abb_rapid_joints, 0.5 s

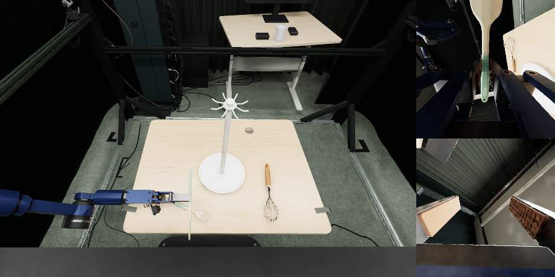R joints 81 -56 -160 -120 -68 84, 358 -490 895, 93 -2 36, -26 67 69, 75. L joints 60 57 -78 -25 -57 96, 283 74 185, -1 -100 -1, 31 1 -95, 12. Torso joints 23. Base. Camera 24 1 803, 64 0 -77, 0 -100 -1
T_ROB_R: MoveAbsJ [80.6,-56.4,-159.8,-119.5,-67.5,83.9], vmax, fine, tool0;
T_ROB_R: g_MoveTo 75.4;
T_ROB_L: MoveAbsJ [60.0,56.7,-77.6,-24.6,-56.7,96.1], vmax, fine, tool0;
T_ROB_L: g_MoveTo 11.7;
Set_torso [23.3];
Set_base [0.0,0.0,0.0];

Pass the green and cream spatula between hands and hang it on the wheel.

T_ROB_R: MoveAbsJ [66.7,-45.4,-153.4,-98.5,-64.1,100.8], vmax, fine, tool0;
T_ROB_L: g_MoveTo 0.0;
